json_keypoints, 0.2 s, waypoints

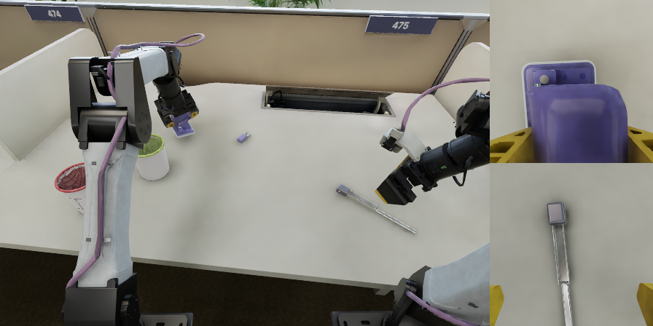R 272 -296 95, 35 34 -87, 67 -75 -3, 94. L 568 226 62, 38 0 -92, 45 -88 19, 55. Camera -89 33 505, 72 -1 -70, -1 -100 0
{"right": {"points": [230.1, -337.4, 199.9, 233.9, -254.0, 96.6, 309.7, -338.9, 93.6]}, "left": {"points": [522.1, 226.6, 173.4, 584.4, 193.5, 69.4, 551.2, 258.9, 55.5]}}

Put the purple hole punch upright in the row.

{"right": {"points": [230.2, -337.4, 199.9, 233.8, -253.8, 96.6, 309.9, -339.1, 93.6]}, "left": {"points": [521.6, 226.4, 180.4, 584.8, 195.5, 77.4, 555.0, 254.8, 63.6]}}
